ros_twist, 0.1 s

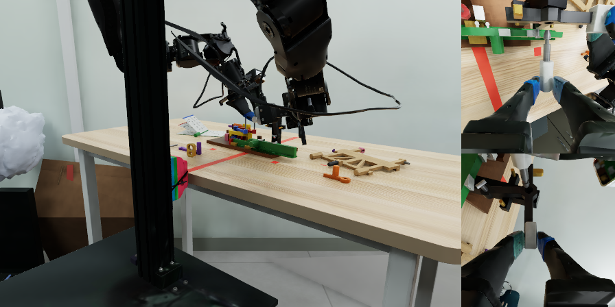R 343 -144 130, 77 61 -19, 3 26 97, 15. L 280 -78 115, 20 -48 -85, -9 -88 48, 16. Camera -400 -547 230, 75 61 -25, 63 -77 0

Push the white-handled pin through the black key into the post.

right_twist: {linear: {x: 0.000, y: 0.000, z: 0.000}, angular: {x: 0.00, y: 0.00, z: 0.00}}
right_gripper: {position: 0.000}
left_twist: {linear: {x: 0.000, y: 0.000, z: 0.000}, angular: {x: 0.04, y: 0.05, z: -0.02}}
left_gripper: {position: 0.000}
